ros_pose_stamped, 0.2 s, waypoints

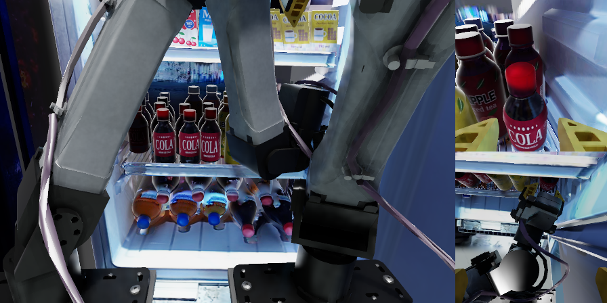R 187 -188 303, 47 3 -88, 2 -100 -2, 93. L 316 -215 97, 93 -35 -10, -36 -93 -5, 41. Camera -247 -2 280, 92 -11 -38, -10 -99 5
right_pose: {position: {x: 0.1875, y: -0.1879, z: 0.3034}, orientation: {x: -0.970, y: -0.005, z: -0.244, w: 0.012}}
right_gripper: {position: 0.0930}
left_pose: {position: {x: 0.3159, y: -0.2152, z: 0.0967}, orientation: {x: 0.727, y: -0.152, z: 0.661, w: 0.106}}
left_gripper: {position: 0.0408}

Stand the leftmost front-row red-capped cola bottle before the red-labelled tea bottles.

right_pose: {position: {x: 0.1874, y: -0.1879, z: 0.3035}, orientation: {x: -0.970, y: -0.005, z: -0.244, w: 0.012}}
left_pose: {position: {x: 0.3011, y: -0.2014, z: 0.1177}, orientation: {x: 0.714, y: -0.120, z: 0.682, w: 0.102}}
left_gripper: {position: 0.0415}
